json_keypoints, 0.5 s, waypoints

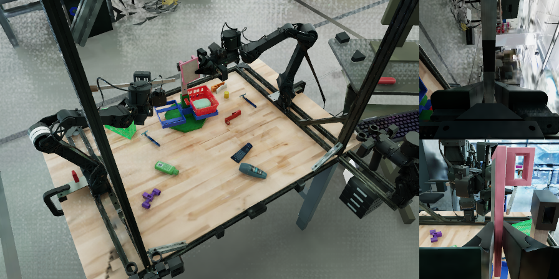R 132 -55 278, -4 100 -6, 100 4 -1, 6. L 175 149 269, 86 -51 -11, 6 -11 99, 14. Camera -791 462 1036, 57 -36 -74, -53 -85 0
{"right": {"points": [137.3, -174.3, 284.4, 119.0, -55.1, 277.8, 145.3, -54.0, 277.7]}, "left": {"points": [72.2, 210.2, 282.8, 176.0, 147.6, 286.2, 173.9, 151.4, 252.6]}}

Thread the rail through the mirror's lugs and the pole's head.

{"right": {"points": [145.3, -167.8, 278.8, 130.2, -48.3, 277.5, 150.2, -47.5, 277.6]}, "left": {"points": [86.2, 204.4, 286.3, 193.3, 149.8, 291.7, 192.8, 150.4, 271.7]}}
